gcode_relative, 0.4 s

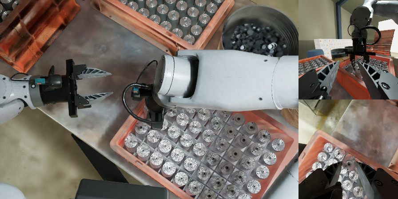R 299 -8 152, 0 25 -97, 100 2 0, 32. L 326 97 238, 24 -97 -1, -97 -24 0, 47. Camera 69 -32 999, 29 3 -96, 11 -99 0

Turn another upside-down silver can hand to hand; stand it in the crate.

T1 G91 G1 X-0.5 Y-0.3 Z-16.4 A0.0 B0.0 C0.0 S19.8
T2 G91 G1 X0.0 Y0.0 Z0.0 A0.0 B0.0 C0.0 S47.8
